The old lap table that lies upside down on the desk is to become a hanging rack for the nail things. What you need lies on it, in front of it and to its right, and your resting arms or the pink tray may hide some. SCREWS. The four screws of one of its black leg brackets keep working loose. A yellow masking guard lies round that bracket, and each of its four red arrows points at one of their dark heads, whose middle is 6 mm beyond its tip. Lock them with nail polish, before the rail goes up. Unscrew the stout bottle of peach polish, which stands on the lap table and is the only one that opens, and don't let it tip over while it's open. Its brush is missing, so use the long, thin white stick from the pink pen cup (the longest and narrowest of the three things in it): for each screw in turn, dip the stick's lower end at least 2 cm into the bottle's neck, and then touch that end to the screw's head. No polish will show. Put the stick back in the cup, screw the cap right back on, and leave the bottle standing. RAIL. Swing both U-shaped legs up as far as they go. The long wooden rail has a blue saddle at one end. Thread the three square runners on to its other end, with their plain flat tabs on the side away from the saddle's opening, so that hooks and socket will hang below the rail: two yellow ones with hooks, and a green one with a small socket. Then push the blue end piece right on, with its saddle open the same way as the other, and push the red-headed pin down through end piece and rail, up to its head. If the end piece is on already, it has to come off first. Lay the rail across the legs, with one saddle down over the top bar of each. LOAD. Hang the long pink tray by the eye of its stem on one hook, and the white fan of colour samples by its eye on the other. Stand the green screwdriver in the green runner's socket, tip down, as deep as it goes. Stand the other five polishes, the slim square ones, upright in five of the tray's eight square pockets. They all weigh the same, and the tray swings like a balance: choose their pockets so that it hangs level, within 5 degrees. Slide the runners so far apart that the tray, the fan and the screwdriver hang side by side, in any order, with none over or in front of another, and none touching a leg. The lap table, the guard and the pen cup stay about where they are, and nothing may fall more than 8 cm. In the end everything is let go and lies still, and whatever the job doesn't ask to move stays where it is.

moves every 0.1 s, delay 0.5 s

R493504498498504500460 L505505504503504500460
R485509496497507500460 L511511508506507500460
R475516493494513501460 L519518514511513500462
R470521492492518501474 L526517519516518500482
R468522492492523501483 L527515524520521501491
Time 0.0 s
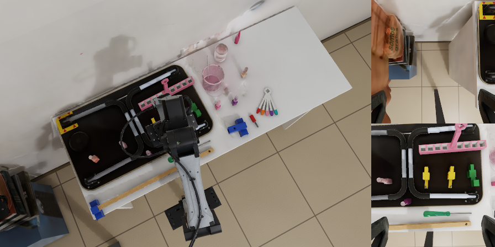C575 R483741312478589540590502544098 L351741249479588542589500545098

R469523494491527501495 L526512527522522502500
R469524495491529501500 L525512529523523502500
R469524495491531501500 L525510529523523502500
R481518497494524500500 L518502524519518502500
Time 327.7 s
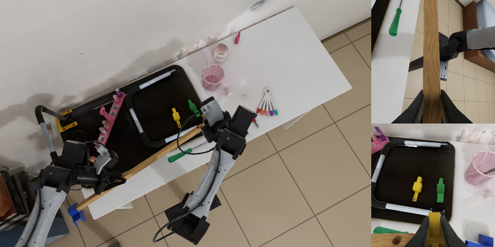C575 R513757323460570559583499556012 L446763269580559497543438434016

R498499497500501500490
R497499497
R496499496
R495499495
R494499494
R494500494
R494502494
R495504494
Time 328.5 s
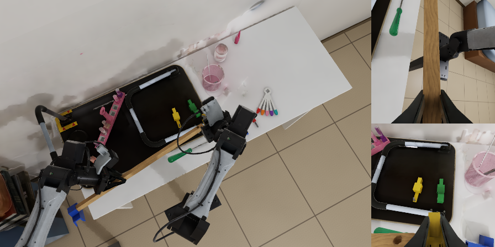C575 R513757323460570559583500556012 L446763269580560497544439434016

R496505494
R498505495
R498505495
R498505495
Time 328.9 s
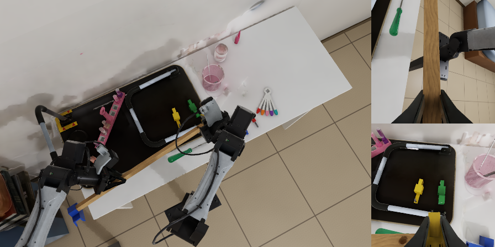C575 R512756323460569560583499556012 L446763269580560497544439434016

R498505495
R498504496
R498503496
R498502497
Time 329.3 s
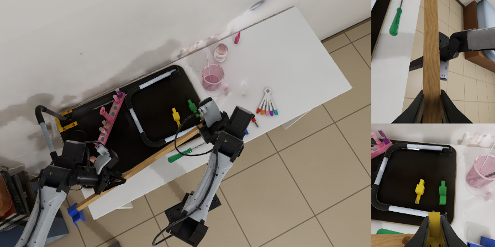C575 R511756322460569560583499556012 L446763269580560497544438434016

R498502497
R499502498
R499501498
R499501498
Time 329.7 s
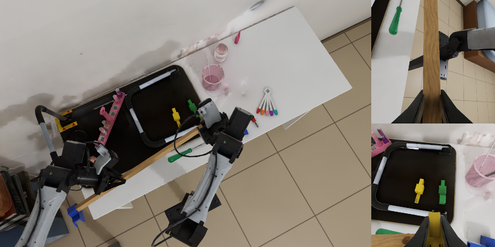C575 R511756322461569561583498556012 L446763269580560497544438435016

R499501498
R499501499
R499501499
R499501499
R499501499
hold
R499501499
hold
R502501501
R505501502
R507501504
R510501506
R509499506
R510496508
R513494510504499498490
R513494511505499497490
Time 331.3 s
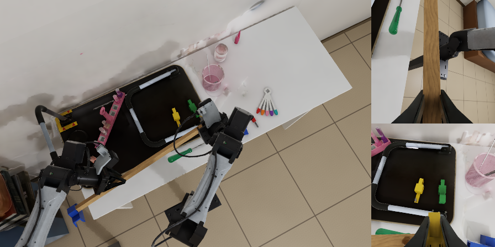C575 R511757322461570560583499555012 L446764269580560497544438435016

R513495510505500497490 L500500498
R512495510505500496490 L500500498
R512494509505500496490 L500500498
R512494509505500496490 L500500498
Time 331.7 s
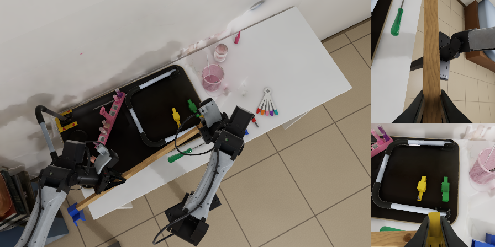C575 R511758322459571557583503556011 L446764270580560498544439434016

R512494510505500496490 L500500498
R510495508505500496490 L500500498
R506496506504500497490 L499500498
R503496504504500497490 L499501498
R501497501503500498490 L499501498
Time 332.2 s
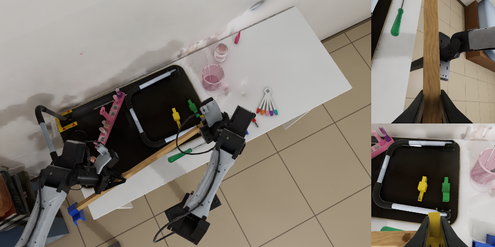C575 R512758322458571557583504556011 L446763270580560498544439434016

R499497500 L499501498
R499497499 L499501498
R499497499
R499498499
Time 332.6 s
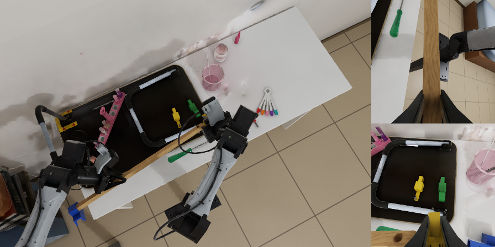C575 R514758323459570558583502556011 L447763270580559498543439434016

R499498500
hold
hold
hold
R500502500
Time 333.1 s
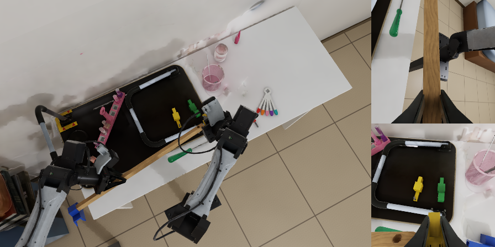C575 R514758323459570559583501556011 L447763269580560498544439434016

R500502500
hold
hold
hold
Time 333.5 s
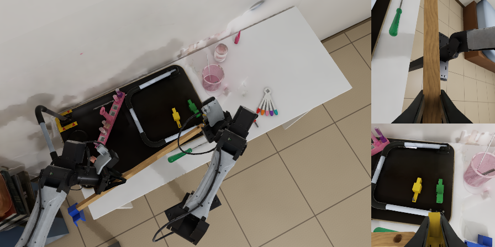C575 R514757323460569560583499556011 L447763269580560497544438434016

hold
R500501499
R498501499
R497502498
R497501499
R496500499
R496499500
R496499499
R495499498
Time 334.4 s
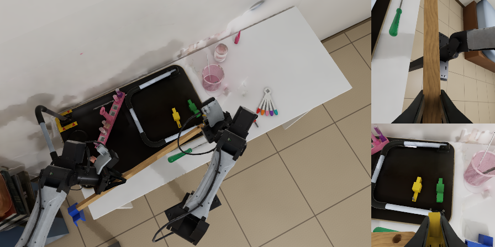C575 R514758322461570560583500555011 L447763269580560497543439434016

R495499498
R494499498
R495499498
R495499498
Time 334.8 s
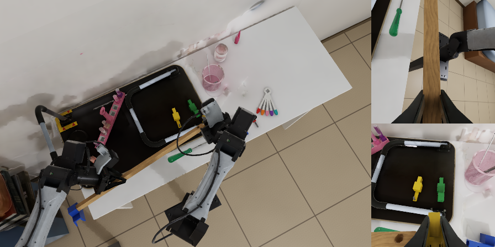C575 R513758322461570560583499555011 L446763269580560497544439434016

R496499498
R496499499
R497500499
R498500500
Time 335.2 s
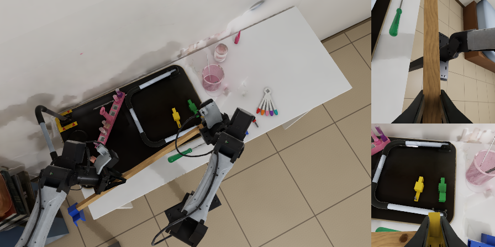C575 R512758321461570560583499555011 L446763269580560497544438434016

hold
hold
hold
R496500498
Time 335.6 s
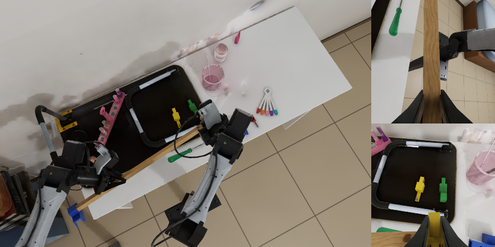C575 R511758321461570560583499555011 L446763269580560497544438434016

R493500496
R485501489498500503490
R478501483496500506490
R473501480495501506490
R470502477496502505490
R470502477496502503490
R472502478497503502490
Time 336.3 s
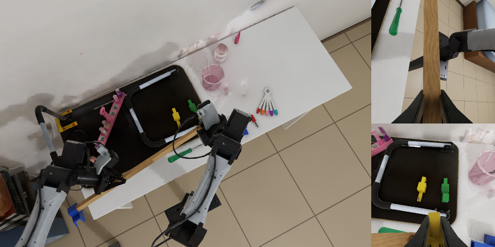C575 R508758319460569560583500556011 L446763269580560497544438435016

R476501482497504501490
R479502484497505501490
R482502487498505501490
R484502489499505500490
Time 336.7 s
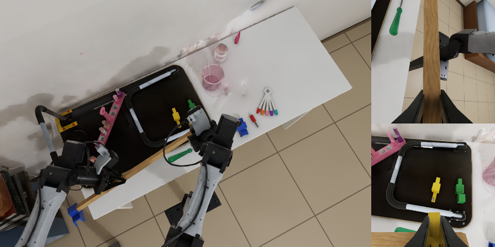C575 R499758313456569558582503557011 L446763269580560497544438435016

R485502490499505500490
R486501491499506500490
R487501493499506500490
R488500494499506500490
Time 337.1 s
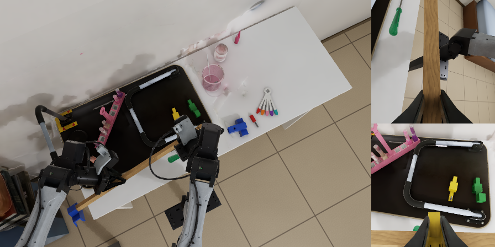C575 R489758306456569557581505558011 L446763269580560497543438434016

R489500495500507500490
R489499494500507500490
R488500494500506500490
R489500495500507500490
